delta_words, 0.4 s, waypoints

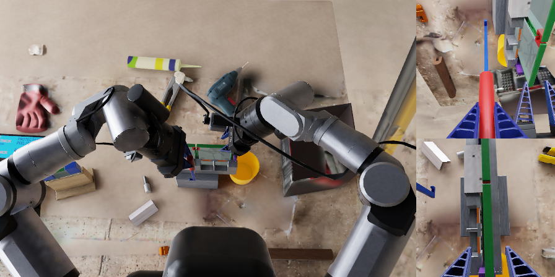R 29 911 399, -53 84 3, 5 -1 100, 36. L -57 827 309, 35 94 1, 7 -4 100, 16. Camera 1173, -1 91 41, 100 1 0

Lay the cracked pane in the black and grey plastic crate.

R left 17 down 28 away 1 tipaway 0 open 1 L left 1 down 1 away 1 close 16
